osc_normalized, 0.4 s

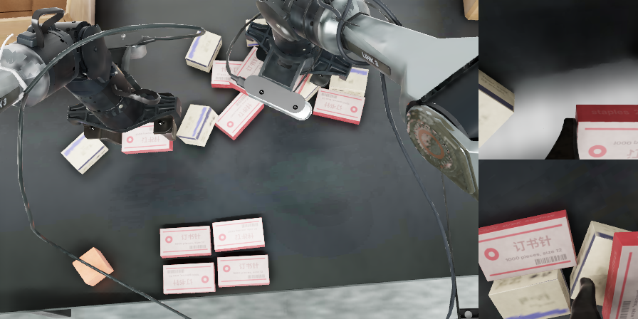R 387 -67 52, 13 -9 -99, 49 87 -1, 52. L 293 147 72, -6 -19 -98, -4 -98 19, 68. Camera -3 -1 853, 31 3 -95, -3 -100 -4

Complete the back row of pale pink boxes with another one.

[0.013, 0.016, 0.008, -0.004, 0.001, 0.002, -0.06, 0.000, 0.000, 0.000, 0.000, 0.000, 0.000, -0.22]
